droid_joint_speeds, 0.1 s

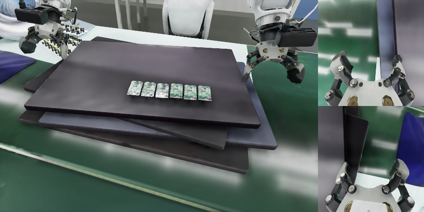R joints -72 -62 82 -88 -70 -3 51, 535 -340 61, 68 1 -73, 16 -98 13, 119. L joints 84 -90 -96 -99 96 -2 -55, 472 332 57, 65 17 -74, 11 -99 -13, 118. Camera 955 150 364, -70 -19 -68, -27 96 1

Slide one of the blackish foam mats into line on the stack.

[-0.24, 0.00, 0.11, -0.28, -0.03, 0.22, 0.14, 0.00, -0.20, 0.04, 0.04, 0.19, -0.02, -0.09, 0.00, 0.00]
